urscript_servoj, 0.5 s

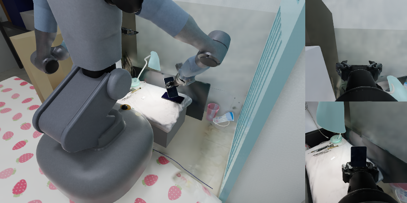R joints -19 46 -57 71 49 -6 -9, 487 -144 170, 40 50 -76, 78 -62 1, 77. L joints 72 -80 -32 -116 -9 24 6, 542 214 496, 96 -14 -24, -15 -99 0, 104. Camera -499 -594 905, 66 41 -63, 53 -85 1
servoj([-0.3349, 0.8057, -0.9911, 1.2378, 0.8548, -0.1117, -0.1598]) # right
rq_move(66) # right
servoj([1.2546, -1.3961, -0.5667, -2.0261, -0.1580, 0.4193, 0.1075]) # left
rq_move(0) # left

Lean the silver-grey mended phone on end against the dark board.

servoj([-0.4820, 0.8387, -0.8689, 1.2903, 1.0161, -0.0278, 0.1757]) # right
rq_move(104) # right
